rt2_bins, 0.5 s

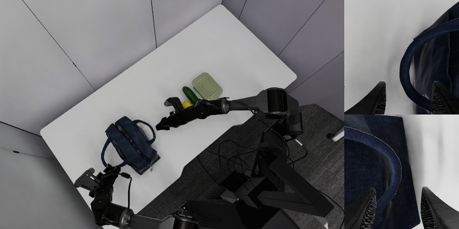R 355 133 129, 33 65 -68, -11 -69 -72, 37. L 341 420 195, 57 -20 -80, 5 -96 28, 38. Camera 140 257 1138, 22 -18 -96, -64 -77 0

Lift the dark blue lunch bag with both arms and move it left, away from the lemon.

1 128 128 128 128 128 128 158 128 128 128 128 128 128 157
